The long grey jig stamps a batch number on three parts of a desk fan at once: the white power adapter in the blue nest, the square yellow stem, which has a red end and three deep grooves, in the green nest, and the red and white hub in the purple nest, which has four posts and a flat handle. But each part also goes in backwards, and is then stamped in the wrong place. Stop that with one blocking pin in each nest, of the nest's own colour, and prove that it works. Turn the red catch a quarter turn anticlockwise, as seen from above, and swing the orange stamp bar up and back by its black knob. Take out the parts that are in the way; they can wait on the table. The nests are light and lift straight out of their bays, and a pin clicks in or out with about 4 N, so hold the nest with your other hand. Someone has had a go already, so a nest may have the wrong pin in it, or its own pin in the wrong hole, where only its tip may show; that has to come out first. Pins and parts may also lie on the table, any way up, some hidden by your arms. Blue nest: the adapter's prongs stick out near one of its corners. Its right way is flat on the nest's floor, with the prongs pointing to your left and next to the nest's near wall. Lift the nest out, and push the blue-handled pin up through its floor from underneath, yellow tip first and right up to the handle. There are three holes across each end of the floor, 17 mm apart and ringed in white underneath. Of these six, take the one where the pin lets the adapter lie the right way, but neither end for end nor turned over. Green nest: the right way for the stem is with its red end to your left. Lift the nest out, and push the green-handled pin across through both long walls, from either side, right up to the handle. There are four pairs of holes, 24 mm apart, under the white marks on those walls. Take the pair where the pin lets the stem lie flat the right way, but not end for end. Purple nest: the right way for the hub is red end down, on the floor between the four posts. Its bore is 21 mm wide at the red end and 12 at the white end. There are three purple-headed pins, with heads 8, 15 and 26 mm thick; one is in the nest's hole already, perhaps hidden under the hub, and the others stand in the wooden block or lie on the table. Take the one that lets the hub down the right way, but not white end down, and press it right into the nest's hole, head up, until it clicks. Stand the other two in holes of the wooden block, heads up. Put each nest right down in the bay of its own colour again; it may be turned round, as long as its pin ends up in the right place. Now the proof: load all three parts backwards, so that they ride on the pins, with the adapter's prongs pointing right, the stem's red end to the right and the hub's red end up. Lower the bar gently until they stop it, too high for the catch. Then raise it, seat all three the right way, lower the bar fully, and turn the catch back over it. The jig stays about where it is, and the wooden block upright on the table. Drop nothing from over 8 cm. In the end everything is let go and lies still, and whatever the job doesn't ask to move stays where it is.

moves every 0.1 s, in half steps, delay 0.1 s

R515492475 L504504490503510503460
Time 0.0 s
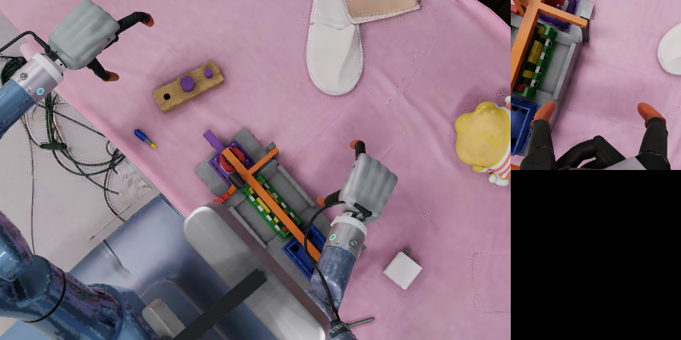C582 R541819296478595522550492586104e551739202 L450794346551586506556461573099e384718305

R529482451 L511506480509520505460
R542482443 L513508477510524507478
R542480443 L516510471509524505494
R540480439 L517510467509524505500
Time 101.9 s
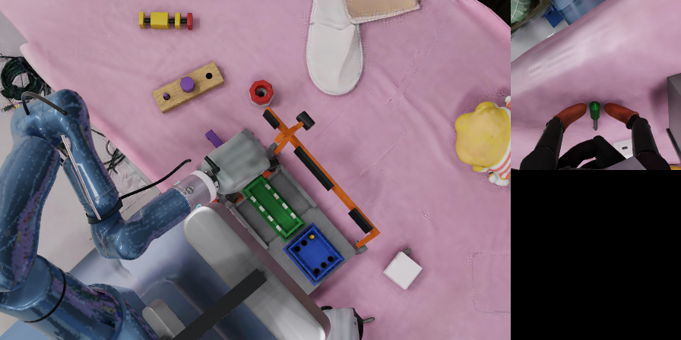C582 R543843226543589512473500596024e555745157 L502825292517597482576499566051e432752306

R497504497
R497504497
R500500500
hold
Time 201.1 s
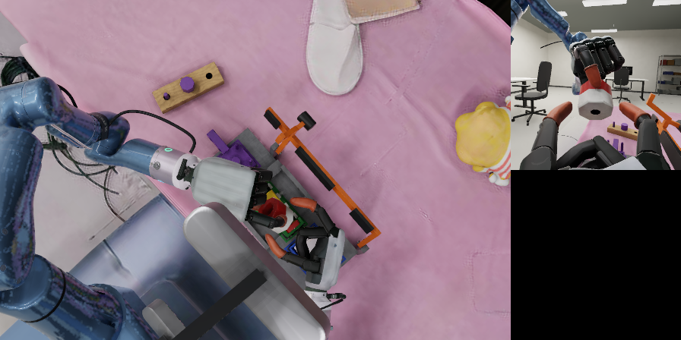C582 R514791272419482556557496582061e545762178 L510788276576562481551424460043e424748310

R493498502500498500491
R496500502500498500491
R496500502500498500460
R497500500500500500460
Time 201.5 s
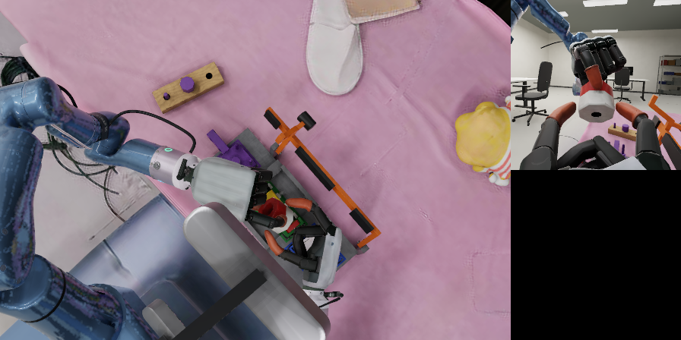C582 R514791273419482555557496582044e545763178 L510788276576562481551424460043e424748310

R497500500500500500462
R497500500500500500462
R497500500500498500462
hold
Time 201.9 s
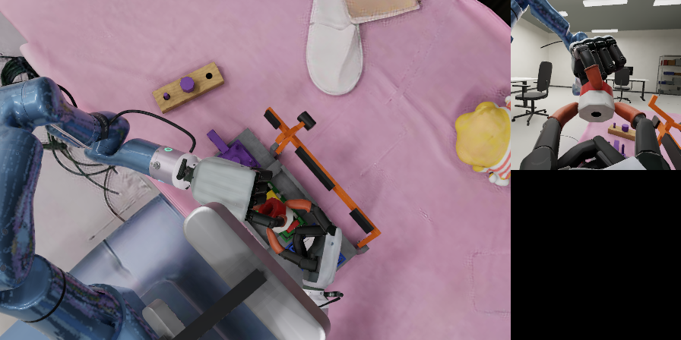C582 R514791273419482555557496582044e545763178 L510788276576562481551424460043e424748310

hold
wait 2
L500502500500500500523
L500502500500500500523
L500500497501500501517
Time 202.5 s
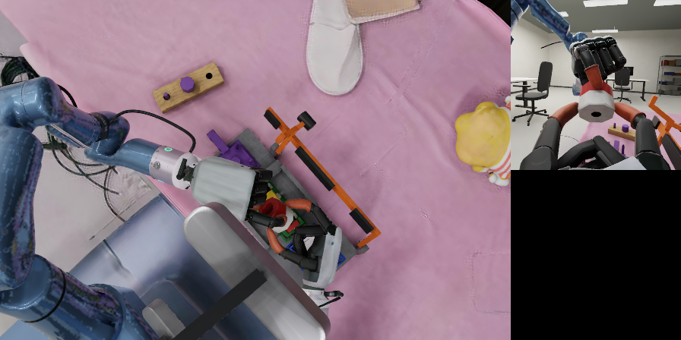C582 R512791273418482554556495583044e545763178 L510788276576562481551424460051e424748310

R506500500 L500500500501500501505
R506500500
R504500501
hold
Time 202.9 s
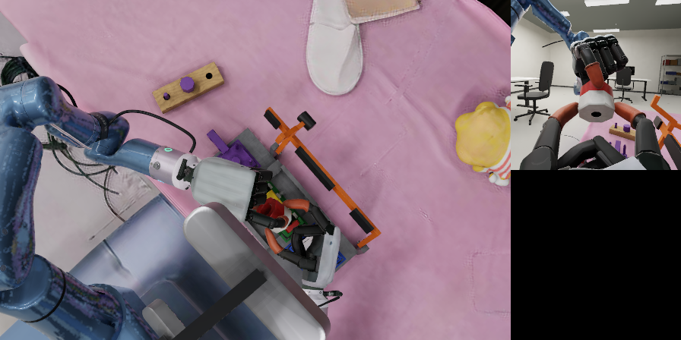C582 R513791273418482554556495583044e545762178 L510788276576562481552425459053e423747310

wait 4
R503502494498500484490 L486490503
R505504489499498469490 L473478508
R504514490500496465490 L466474510
R498524496500494462490 L466474510
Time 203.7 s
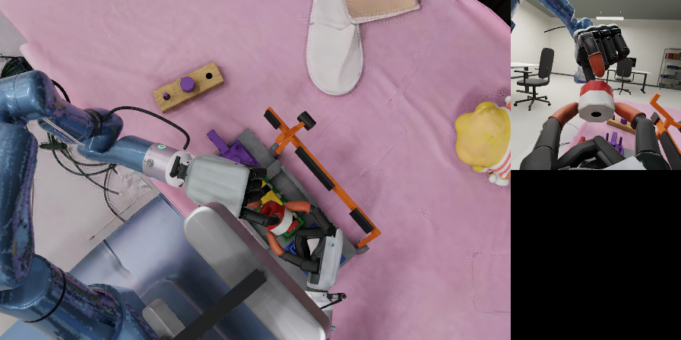C582 R514793271416497554554486583044e546761178 L506784277576562481552425459053e420742312

R494524500502494466490 L458472521496496507500
R494518503505496472490 L449470534495492514500
R492516503505496477490 L450474538493492516500
R489514503506496479490 L461486551493492516500
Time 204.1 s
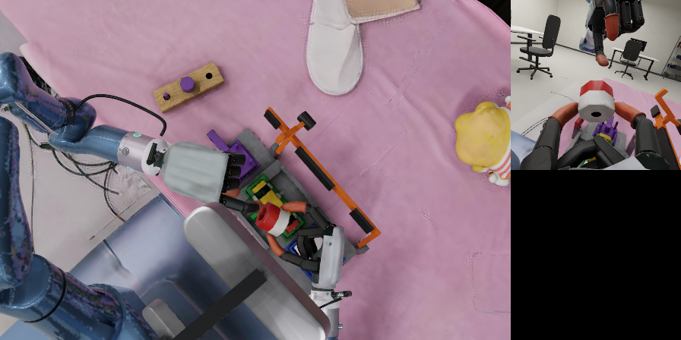C582 R513797272415514551547473584044e546761180 L497778282572567481559427464053e414733315

R489512506508496474490 L468492563495492514500
R489512506506494476490 L471494563495492514500
R486512506506494476490 L480500566495492514500
R486512506508496474490 L485506571496492516500
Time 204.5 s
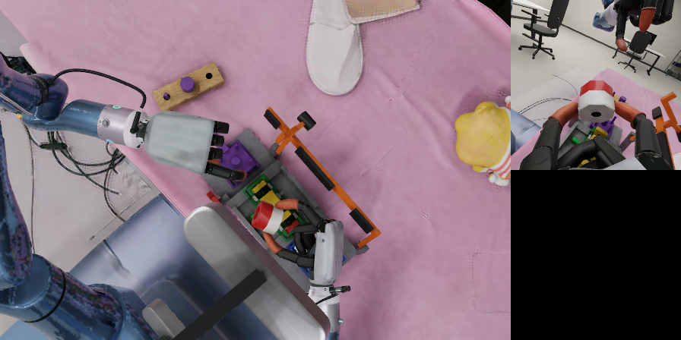C582 R511800273417527550538461584044e544762183 L492777295565574481568433471053e410724316

R486510506508496477490 L490506570498494514500
R488510507506496479490 L494512568498494511500
R485510508506496476490 L498516569496492513500
R486510506506496476490 L499516568496492513500
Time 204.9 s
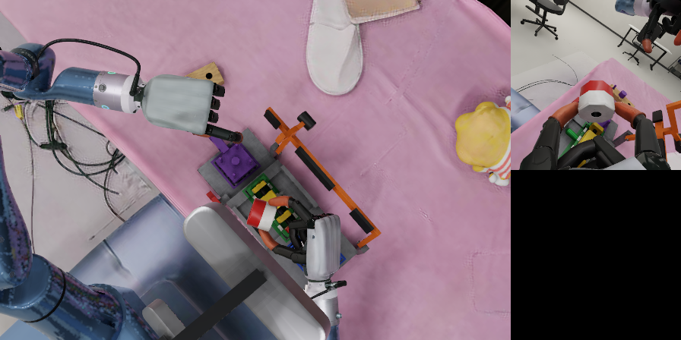C582 R508802275422538550529451582044e543763185 L490779309558579481576439477053e411720317

R486508506506496476490 L502522568498494514500
R486510509506496476490 L506528566496494516500
R485508508505496477490 L509528561496494513500
R485510508505496474490 L509540552496492513500
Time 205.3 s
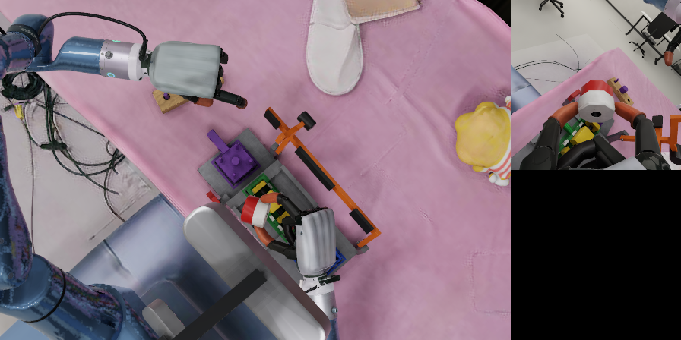C582 R506804276429549550517443581044e542763187 L491784323551584480582446483053e413722317

R485510508505496474490 L509552546493492516500
R488510507503498476490 L507552539493494516500
R485512510503496473490 L505528521499496507500
R479512513503496467490 L503510503
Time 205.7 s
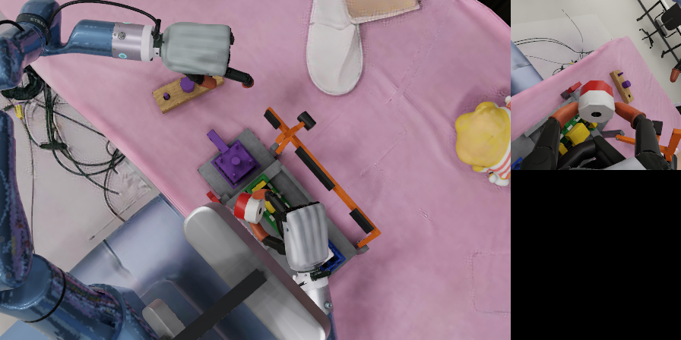C582 R503806278438560551504438579044e542762190 L493792331544588480588453488053e416726317

R479512516503496465490
R481510518502496466490
R484510520502498463490
R484510520499498463490
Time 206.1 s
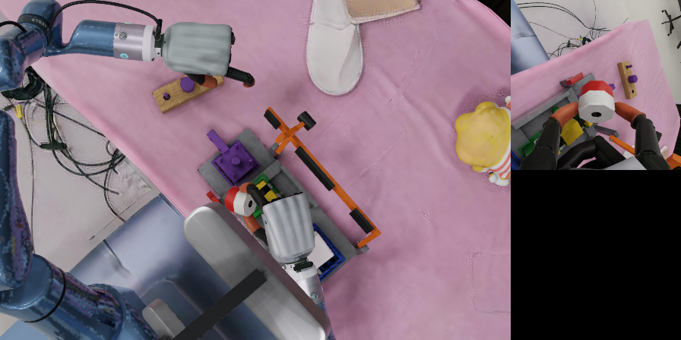C582 R499809282457574551485438577044e544758193 L493792331544587480588453488053e416727317

R485510522497498465490
R487510526496498466490
R487510526496498466490
R487510526495498465490
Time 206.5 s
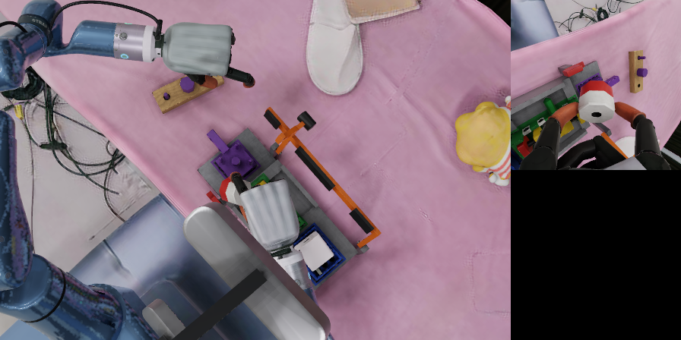C582 R497812287478584550468446578044e546753198 L493793330544587480588453488053e416727317

R488510527492496465490
R488510527490496466490
R491510527490496466490
R490510526489496468490
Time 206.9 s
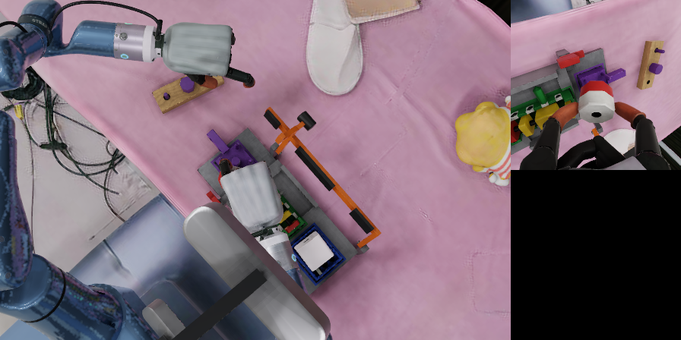C582 R495814293501590544454461580044e546748203 L493793330544587480588453488053e416727317

R492510529488494466490
R491510527488492469490
R493504516492494482490
R495504511492496485490
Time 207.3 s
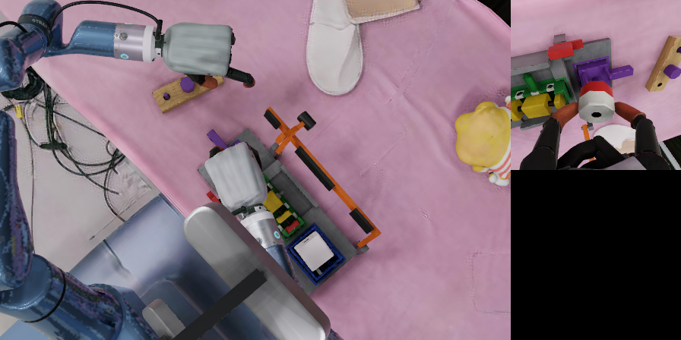C582 R494816298518591538445477580044e544742210 L493793330544587480588453488053e416727317

R499506516492494479490
R496502516492494482490
R500502511495496487490
R502502510497496489490
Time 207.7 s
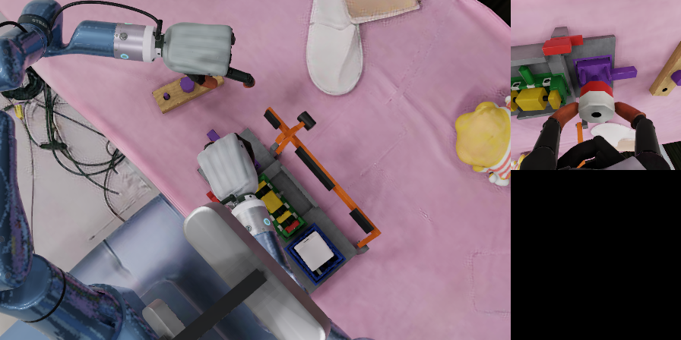C582 R493818301528590535440488579044e541737215 L493793330544587480588453488053e416727317

R505504510494496486490
R505504510494496486490
R505504510495494485490
R506506508495494485490
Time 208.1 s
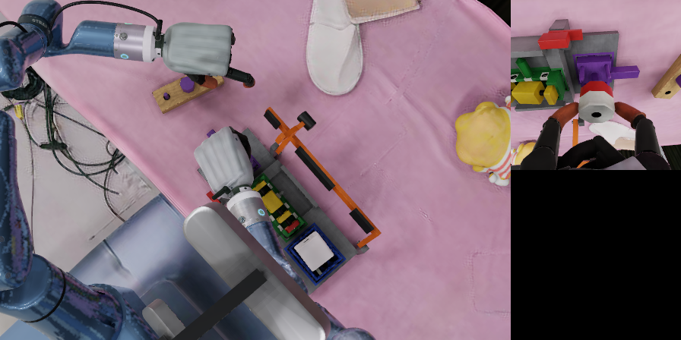C582 R494819303536588532437497577044e539734219 L493793330544587480588453488053e416727317

R504502504497496492490
R503500503
hold
hold
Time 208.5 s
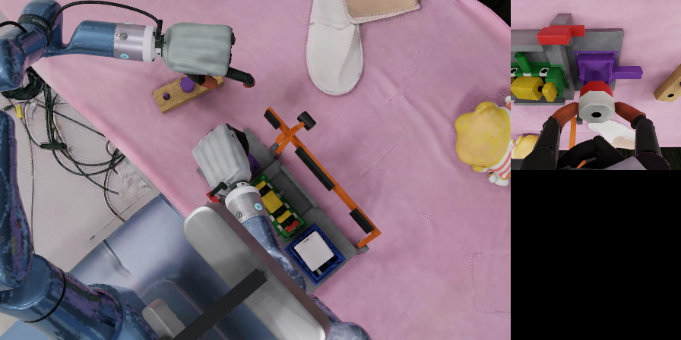C582 R494819303538587532436500577044e537732221 L493793330544587480588453488053e416727317

hold
hold
R501502501499502501490
R503506503499504504490
R500510503
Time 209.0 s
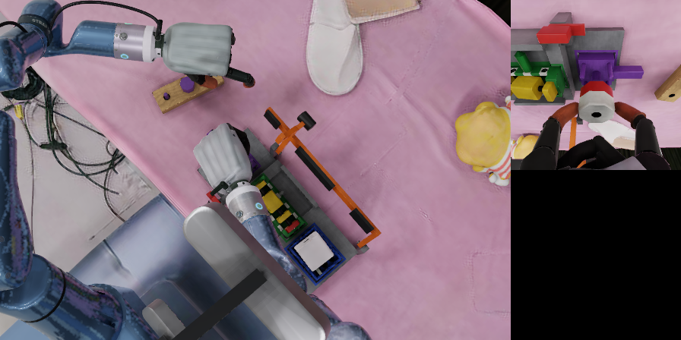C582 R495819304538587531436500577044e537733221 L493793330544587480588453488053e416727317

R499514499
R500514497
R501514499
R501514499
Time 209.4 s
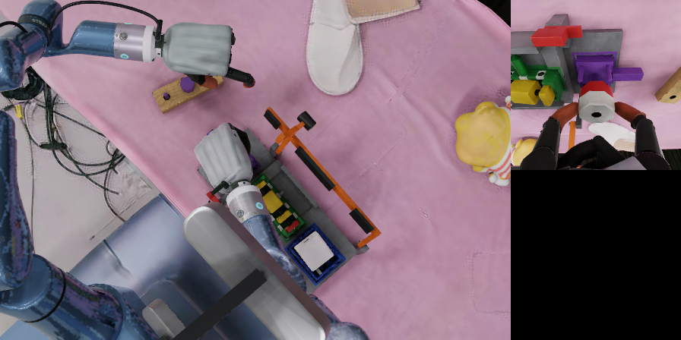C582 R495822304537587531437500577044e537735220 L493793330544587480588453488053e416727317

R500514497
R500514497
R501514499
R501514499
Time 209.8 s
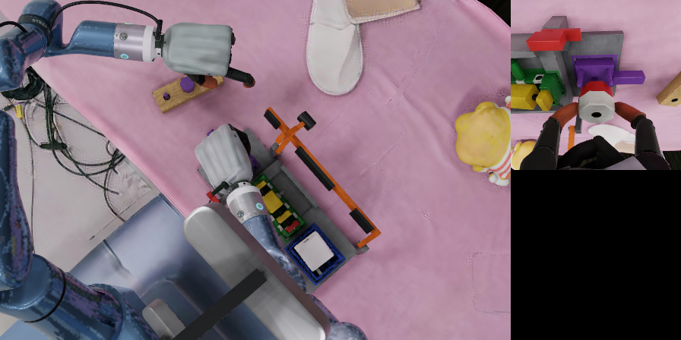C582 R494824304537588531437499577044e536737220 L493793330544587480588453488053e416727317

R501514499
R501516499
R501516499
R503514497
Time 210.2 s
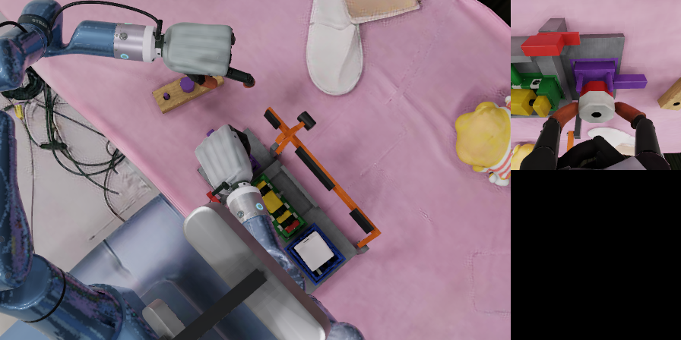C582 R494826304537588531437499577044e535739220 L493793330544587480588453488053e416727317

R501514499
R501514499
R500512497
R503510497
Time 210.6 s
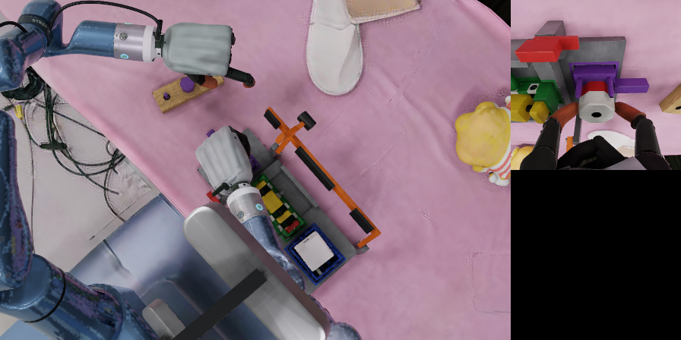C582 R494828304537588531437500577044e535741219 L493793330544587480588453488053e416727317

R501510499
R501508499
R500506497
R500500500
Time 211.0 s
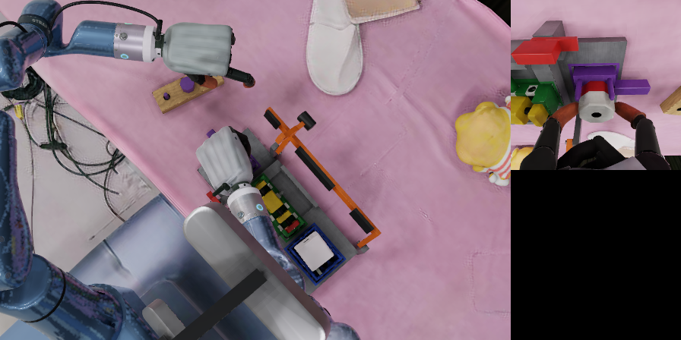C582 R494829304537587531437499577044e534742219 L493793330544587480588453488053e416727317

hold
R500500497
hold
R501500499500500500523
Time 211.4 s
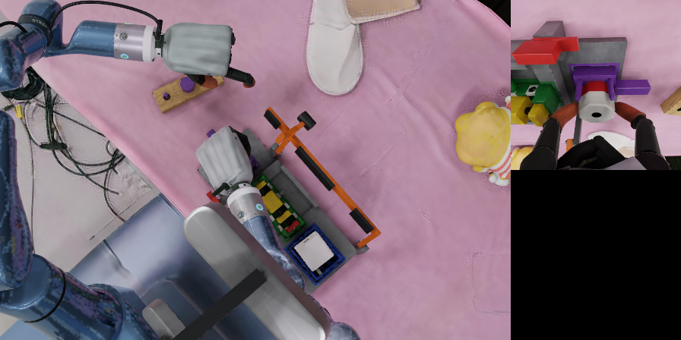C582 R494829304537588531437500577044e534741219 L493793330544587480588453488053e416727317

R500500500500500500523
R500500500500500500517
R501500499500500500506
hold
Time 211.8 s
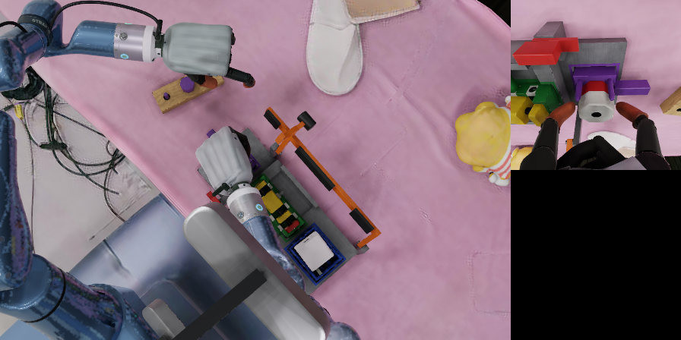C582 R494828304537588531437500577053e535741219 L493793330544587480588453488053e416727317

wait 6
R499488499
R496476496
R493468496
R493468496
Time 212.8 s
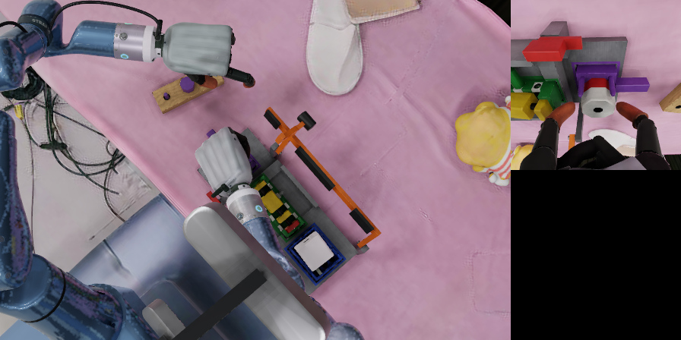C582 R494825303537588531437500577054e537738218 L493793330544587480588453488053e416727317

R521452484507500504511
R548436469513498507511
R568452462513500504507
R567472461510500501500
